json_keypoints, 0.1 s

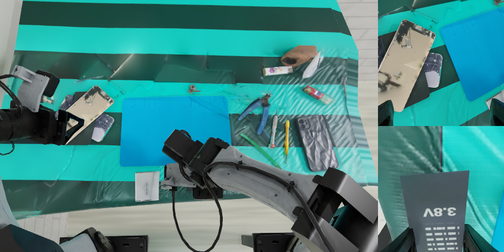R 164 -18 15, -1 -1 -100, 100 0 -1, 41. L 286 294 170, 39 -40 -83, -36 -90 26, 83. Camera 53 27 814, 31 -1 -95, -2 -100 0
{"right": {"points": [165.6, -16.3, 135.1, 133.8, -17.9, 15.5, 195.0, -17.8, 14.9]}, "left": {"points": [239.1, 341.8, 269.4, 267.1, 247.9, 182.9, 304.5, 340.7, 156.2]}}

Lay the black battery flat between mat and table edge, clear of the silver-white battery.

{"right": {"points": [164.8, -15.0, 137.9, 154.8, -16.0, 18.0, 174.7, -15.8, 17.9]}, "left": {"points": [239.1, 341.7, 269.3, 267.1, 247.9, 182.8, 304.4, 340.6, 156.1]}}
